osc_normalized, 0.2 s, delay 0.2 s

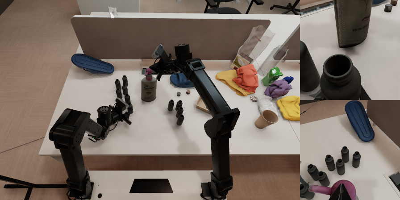R 513 2 278, 36 82 -44, 92 -40 0, 0. L 414 125 44, 71 -63 -33, -66 -75 0, 30. Camera -85 21 863, 57 -2 -82, 0 -100 2

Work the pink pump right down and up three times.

[0.000, 0.000, 0.000, 0.000, 0.000, 0.000, 1.00, -0.008, -0.022, 0.166, 0.025, 0.033, 0.033, 1.00]
